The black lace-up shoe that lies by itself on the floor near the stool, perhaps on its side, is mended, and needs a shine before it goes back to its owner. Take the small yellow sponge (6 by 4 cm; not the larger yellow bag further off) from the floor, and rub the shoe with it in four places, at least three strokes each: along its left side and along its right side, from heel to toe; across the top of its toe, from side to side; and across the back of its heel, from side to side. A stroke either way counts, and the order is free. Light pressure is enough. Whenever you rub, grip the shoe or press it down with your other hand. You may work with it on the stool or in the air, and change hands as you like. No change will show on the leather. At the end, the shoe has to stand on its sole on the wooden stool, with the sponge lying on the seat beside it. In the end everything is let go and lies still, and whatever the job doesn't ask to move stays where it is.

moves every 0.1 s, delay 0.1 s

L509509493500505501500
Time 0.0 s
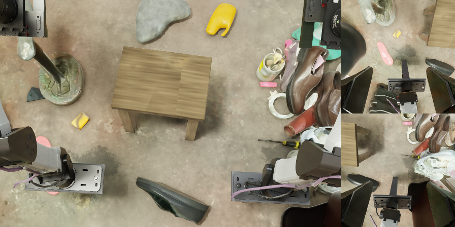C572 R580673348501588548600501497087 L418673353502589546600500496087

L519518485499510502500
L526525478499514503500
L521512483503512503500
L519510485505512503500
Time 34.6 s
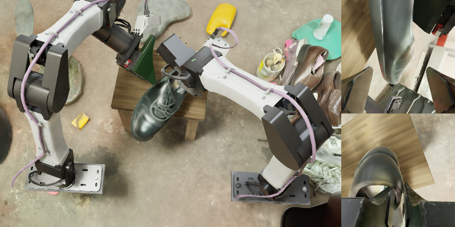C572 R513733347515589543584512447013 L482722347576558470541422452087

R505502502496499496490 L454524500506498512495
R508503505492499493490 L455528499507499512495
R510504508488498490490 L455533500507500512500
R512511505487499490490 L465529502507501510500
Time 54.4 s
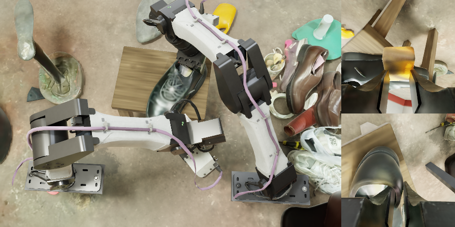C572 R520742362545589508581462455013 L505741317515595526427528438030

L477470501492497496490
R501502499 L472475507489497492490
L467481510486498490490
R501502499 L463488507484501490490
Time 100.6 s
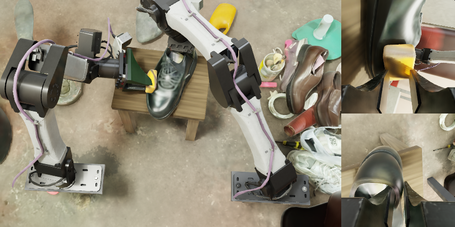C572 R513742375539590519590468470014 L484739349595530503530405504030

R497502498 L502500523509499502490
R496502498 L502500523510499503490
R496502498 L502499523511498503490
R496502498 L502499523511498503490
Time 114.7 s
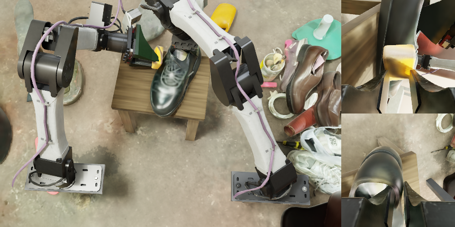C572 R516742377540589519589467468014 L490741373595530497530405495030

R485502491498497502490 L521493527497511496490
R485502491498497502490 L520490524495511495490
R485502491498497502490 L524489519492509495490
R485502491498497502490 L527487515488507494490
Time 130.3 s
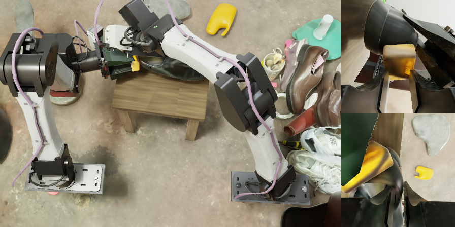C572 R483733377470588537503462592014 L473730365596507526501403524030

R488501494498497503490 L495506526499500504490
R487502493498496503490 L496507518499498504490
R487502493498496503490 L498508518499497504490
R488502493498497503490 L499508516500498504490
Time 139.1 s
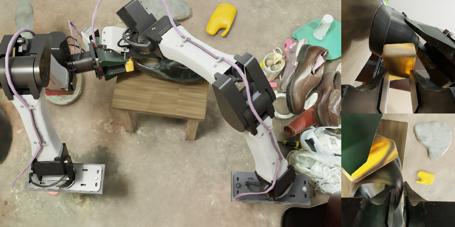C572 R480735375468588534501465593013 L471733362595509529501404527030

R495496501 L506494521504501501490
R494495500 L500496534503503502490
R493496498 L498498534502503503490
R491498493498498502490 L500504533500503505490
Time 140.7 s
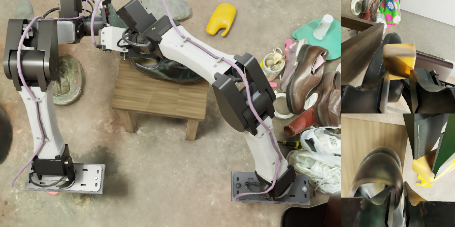C572 R478734375465587533501465594013 L474732386596521517517404525030

L506507503
L505505502
L505504500
L504503499
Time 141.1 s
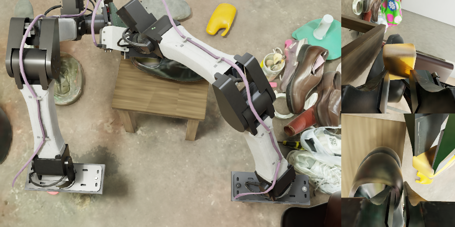C572 R479734375466588535502464593013 L474733387596522516517405525030

L504503499
L503503499
L503503499
L503503498
L502502498
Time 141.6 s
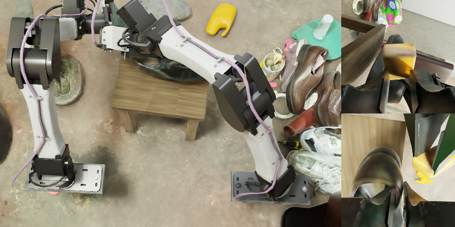C572 R479734375466588535502464593013 L475734387596522515518405526030

hold
hold
hold
hold
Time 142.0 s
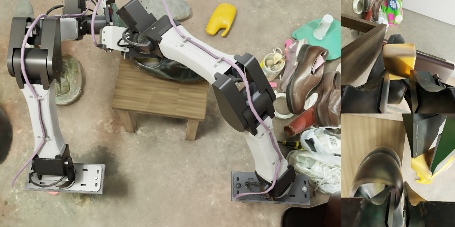C572 R479734375466588535502464593013 L475734387596522515518405526030

R499500489500491500490 L494500491502501501490
R498499479500483499490 L489499481505503502490
R498500469500475499490 L486499471506504504490
R495499463500470500490 L485497463507505504490
R491499461501467501490 L484492460509505505490
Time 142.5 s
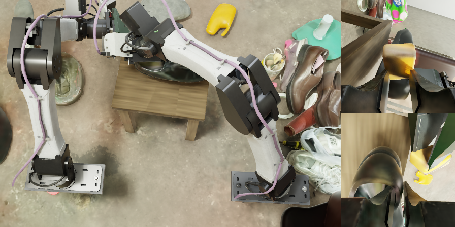C572 R482734369465589529488465593013 L475737380596526511523405522030

R489500462502466502490 L485489461510505505490
R489502463502466502490 L487490460510505506490
R490503464502466502490 L489493458509504506490
R490503464502466502490 L491495457508504507490
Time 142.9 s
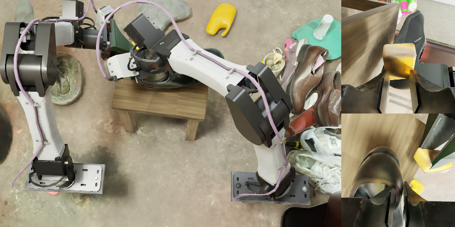C572 R482734359460590518462466586013 L472737369595531507530405513030

R491503463501466502490 L492495457507504508490
R492503463501465502490 L494495459507504508490
R494505462500465502490 L495496457506505508490
R498507461499467501490 L496498457505505508490
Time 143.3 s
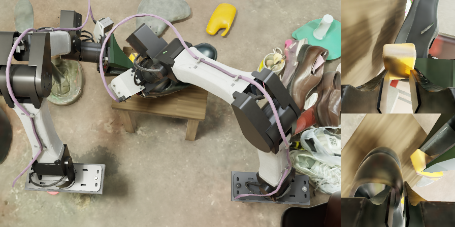C572 R480733351456589508439464571013 L471737357592538506538408506030

R500508462499470500490 L497499459503505508490
R500508466498473500490 L498498465502504506490
R500507470498477500490 L498498470502503505490
R500507474498481501490 L498498474501502504490
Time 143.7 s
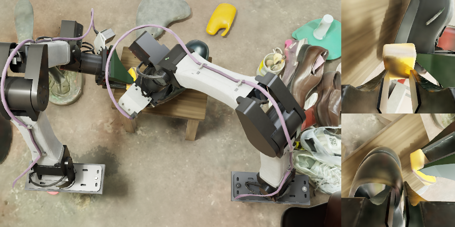C572 R480734344457590498424464555013 L471738348590544503544410502030

R501507476498484501490 L499497477501502503490
R501507478497486501490 L499496480501501503490
R501506480497487501490 L499496482
R501506480497488501490 L499496482500501502490
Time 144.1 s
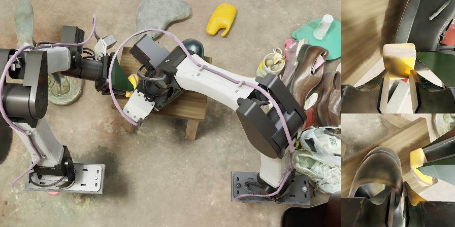C572 R481735342457590494419465546013 L471739343588547501547412501030

R501506480497489501490 L499496483
R501506479497489501490 L500497483500501502490
R501506481497491501490 L500496485
R501505482496492501490 L500495489
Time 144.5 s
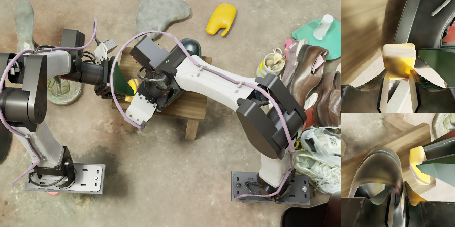C572 R481735340458591492416465541013 L471739340587549500549413500030

R501505484496494501490 L499495491
R501504485496494501490 L499494492
R500504486497495502490 L499494492
R500504486497495502490 L499494492
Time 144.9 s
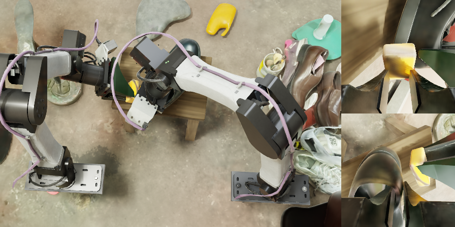C572 R481736339459591491415466540013 L471739340587550500550413500030

R500503488497496502490 L499495493
R498501493498497502490 L500497495
R498500498 L500499497
hold
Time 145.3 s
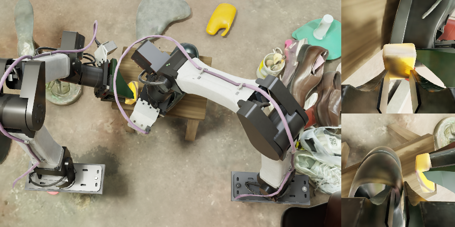C572 R481736336458590487414466538013 L471738338587550501550413500030

hold
hold
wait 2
L509503499
L517507499
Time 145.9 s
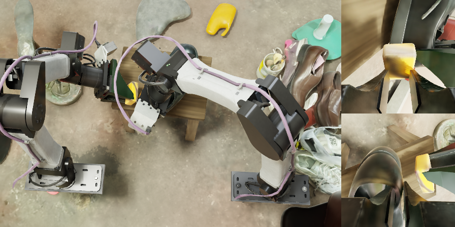C572 R481737336458590486414466538013 L471738338587550500550413501030

L523508508501501499490
L522507520503501499490
L515507525504499499490
L512506529504500499490
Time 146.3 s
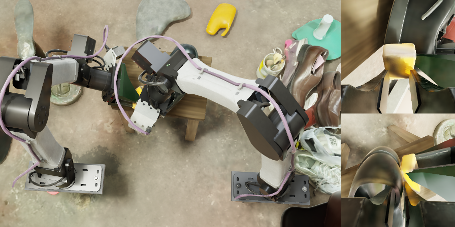C572 R482737336458590486414466538013 L477740336587549496549413503030

R498499501 L511503531505500498490
R498499501 L512502531505501498490
R497498500 L511502527505501498490
R497498500 L510501524505501498490
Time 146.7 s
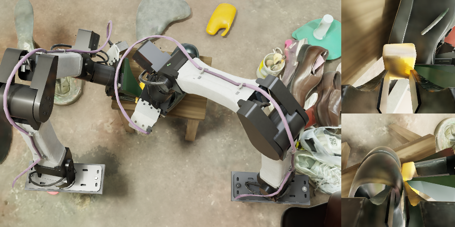C572 R482737336458590487414466538013 L478741341587549496549413502030

R497499500 L510500522504502498490
R497500500 L510500522504502497490
R497500499 L510500522504502497490
R497500499 L509499517503502497490
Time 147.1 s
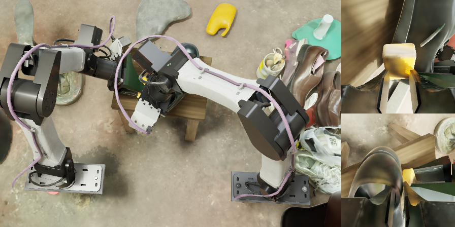C572 R482736336458590487414466538013 L480741345587550496550413499030

R498500500 L507500512502501497490
L506501509
L505502508
L505502508
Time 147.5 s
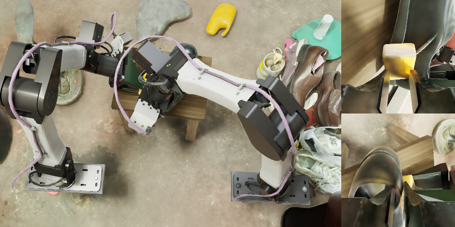C572 R481736336458590486414465537013 L480741347587550497549413498030

L505502508
L505501507
L504500506
L503499504
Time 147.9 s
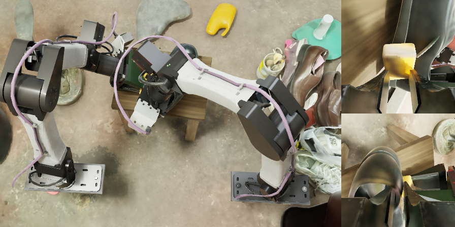C572 R481736336458590486414465538013 L481742347587548496548412499030

L502499503
L501499502
hold
hold
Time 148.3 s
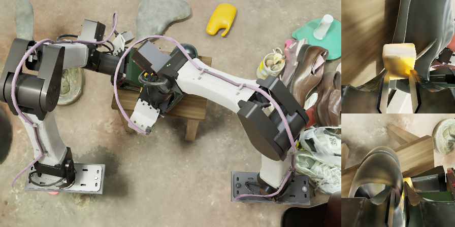C572 R481736336458590486414465538013 L481741348588548497548412497030

hold
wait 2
L505500501
L510500502
L513499509500502500490
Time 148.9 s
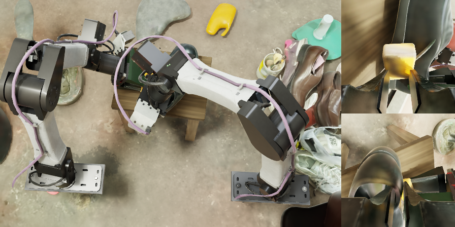C572 R482736336458590486414466538013 L482741348588547496547412498030

L514498515500503499490
R495499500 L512497518
R494498499 L509498512
R494498499 L506499505498502500490
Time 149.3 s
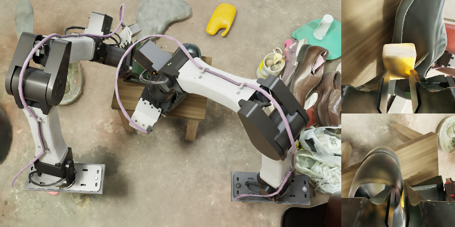C572 R483737337459590487414467539013 L486741355588546496546411494030

R494499499 L505500503497502500490
R494499499 L505500504497502500490
R494499499 L505500504498502500490
R495499499 L505499503498503500490
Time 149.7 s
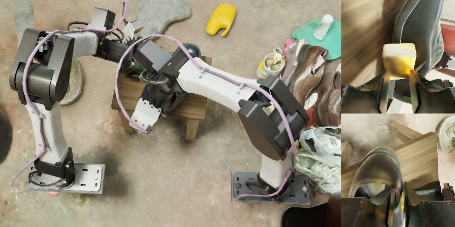C572 R483737337459590487414467539013 L487741357589546494546411495030

R495499499 L504499501
R495499499 L503499499
R496499499 L502500495
R497499500 L502500494
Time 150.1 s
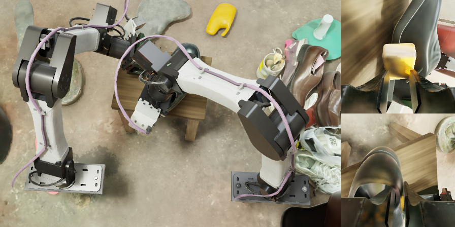C572 R482736336459590487414466539013 L488741359589546493546411495030

R497499500 L502500495
R497499500 L502500495
R497500500 L502500495
R498500501 L502500496
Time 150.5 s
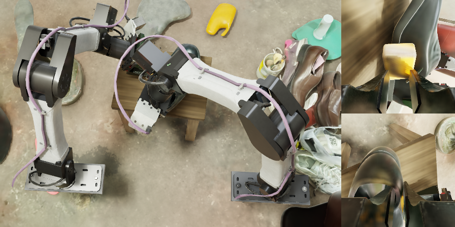C572 R482736336459590487414466539013 L488741359588546493546411495030

R498500501 L502499496
R498500501 L502499497
R498500501 L502499497
R498500501 L502499497
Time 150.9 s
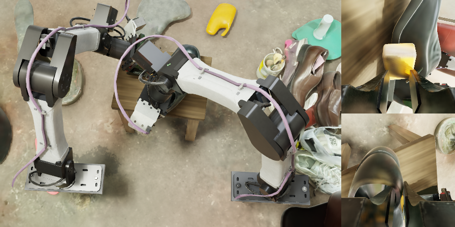C572 R482736336458590486414466539013 L488741359588546492546411494030

R498500502 L509499510499502499490
R498500502 L516499523499504498490
R498500502 L521499534500506497490
R498498502 L524498536501506497490
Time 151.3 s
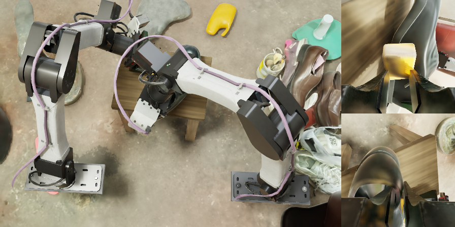C572 R482737336459590486414467540013 L491742365588546489545411494030

R498498502 L524497533500506497490
R498498502 L522498528499506497490
R498498502 L515499517498505498490
R500499502 L510503511496503500490
